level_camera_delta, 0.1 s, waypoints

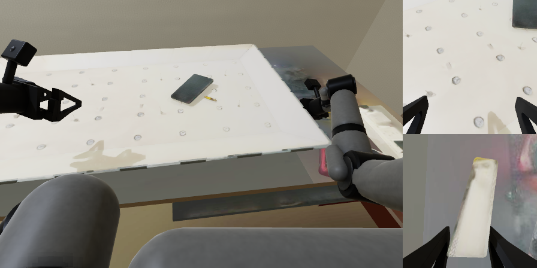R 382 511 598, -21 82 52, 98 17 12, 39. L -335 286 394, 31 57 76, 92 0 -38, 89. Base. Camera 544, 0 72 70, 100 0 0

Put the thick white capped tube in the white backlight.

R502408518512465512461 L500500500501500500499 B500500500
